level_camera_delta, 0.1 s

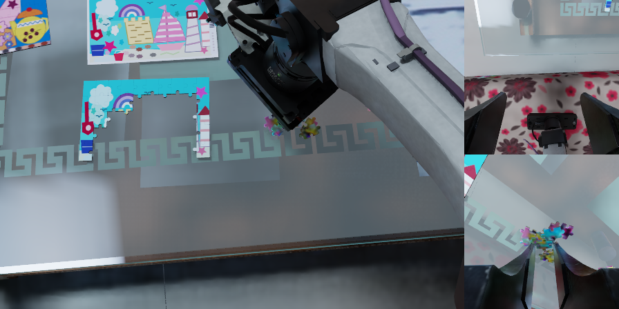R 45 681 282, -20 96 17, 73 4 68, 22. L -375 411 97, -2 87 50, 100 -1 6, 87. Camera 704, -3 95 32, 100 3 0

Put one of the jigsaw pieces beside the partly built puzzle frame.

R500507500499500499500
